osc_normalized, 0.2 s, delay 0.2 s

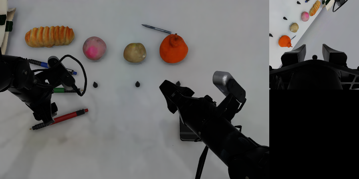R 275 -56 262, 77 51 -38, 4 55 83, 41. L 306 244 122, 10 -4 -99, 87 48 7, 45. Camera -1 6 841, 44 2 -90, 0 -100 -3

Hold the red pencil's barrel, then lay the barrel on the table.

[0.004, 0.030, -0.097, 0.008, -0.003, -0.061, 0.19, 0.007, -0.012, -0.093, 0.016, 0.043, -0.052, 0.11]
